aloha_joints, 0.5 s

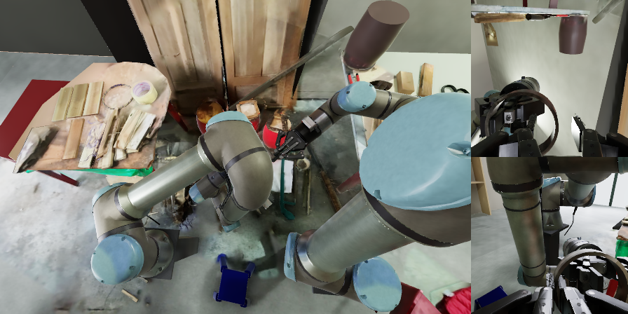R joints 78 -72 112 -68 -54 18, 340 -98 673, -57 73 -37, 79 62 0, 7. L joints 28 -19 124 -309 -82 4, 391 -37 666, 57 -73 38, 79 62 0, 44. Camera 79 0 1292, 38 6 -92, 7 -100 -4
[0.496, -0.327, 2.170, -5.386, -1.425, 0.074, 0.50, 1.353, -1.252, 1.953, -1.187, -0.949, 0.313, 0.08]

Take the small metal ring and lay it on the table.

[0.497, -0.327, 2.170, -5.385, -1.425, 0.074, 0.50, 1.243, -1.294, 1.755, -1.023, -1.084, 0.299, 0.00]
